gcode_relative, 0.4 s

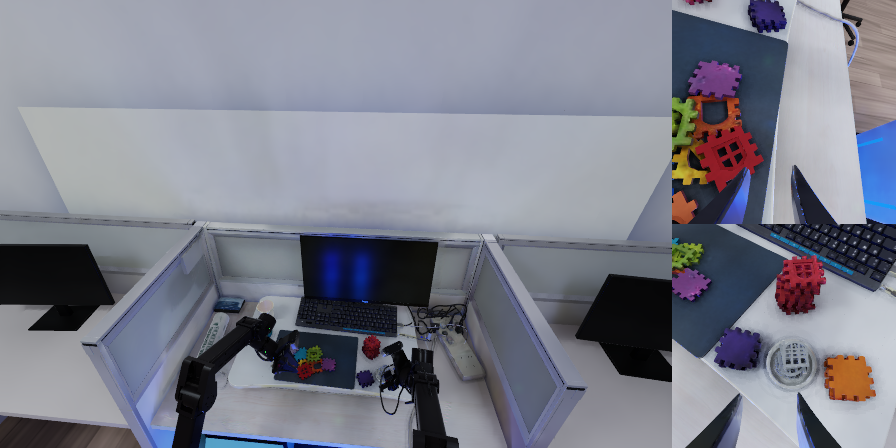R 411 -257 159, 61 42 -68, 56 -83 -1, 37. L 417 72 133, -7 -75 -65, -96 -13 25, 29. Camera -268 -144 1121, 86 9 -50, 10 -99 0

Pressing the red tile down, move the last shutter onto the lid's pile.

M2
